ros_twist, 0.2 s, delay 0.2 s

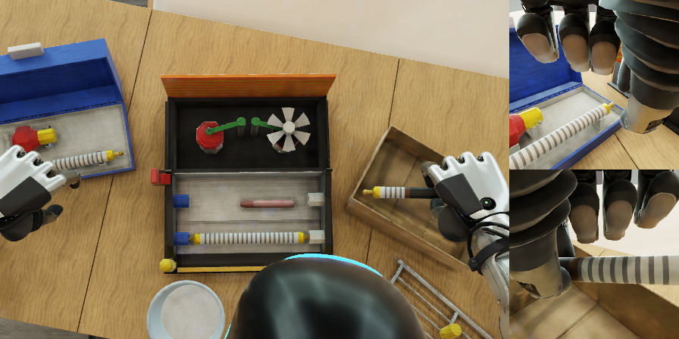R 281 -197 124, 1 14 -99, -94 -34 -6, 13, tips -9 -92 134, -11 -117 135, 0 -89 87, 13 -92 84, 29 -94 79. L 196 245 119, 4 -29 -96, 93 -35 15, 25, tips -7 86 142, -9 123 145, 3 86 87, 16 91 87, 32 92 84. Camera 149 27 879, 16 0 -99, 18 -98 3

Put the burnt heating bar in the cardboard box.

right_twist: {linear: {x: 0.002, y: -0.001, z: 0.003}, angular: {x: -0.02, y: -0.01, z: 0.00}}
right_gripper: {position: 0.000}
right_thumb: {thumb_x: 0.000, thumb_y: 0.000, thumb_z: 0.000}
right_index: {index_x: 0.000, index_y: 0.000, index_z: 0.000}
right_middle: {middle_x: 0.000, middle_y: 0.000, middle_z: 0.000}
right_ring: {ring_x: 0.000, ring_y: 0.000, ring_z: 0.000}
right_little: {little_x: 0.000, little_y: 0.000, little_z: 0.000}
left_twist: {linear: {x: 0.039, y: 0.065, z: -0.061}, angular: {x: -0.01, y: -0.16, z: 0.69}}
left_gripper: {position: 0.030}
left_thumb: {thumb_x: 0.000, thumb_y: 0.000, thumb_z: 0.000}
left_index: {index_x: 0.000, index_y: 0.000, index_z: 0.000}
left_middle: {middle_x: 0.000, middle_y: 0.000, middle_z: 0.000}
left_ring: {ring_x: 0.000, ring_y: 0.000, ring_z: 0.000}
left_little: {little_x: 0.000, little_y: 0.000, little_z: 0.000}
